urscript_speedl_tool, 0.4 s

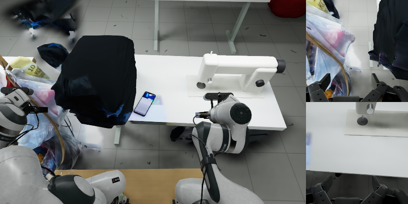R 286 816 453, 1 88 48, 100 -1 0, 89. L -573 806 474, 2 87 49, 100 -1 -2, 89. Camera 1707, 1 84 55, 100 -1 0

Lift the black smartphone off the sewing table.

speedl(in_tool([0.045, -0.096, 0.053, -0.01, -0.20, 0.15]), a=5) # right
rq_move(1) # right
speedl(in_tool([0.000, 0.000, 0.000, 0.00, 0.00, 0.00]), a=5) # left
rq_move(0) # left
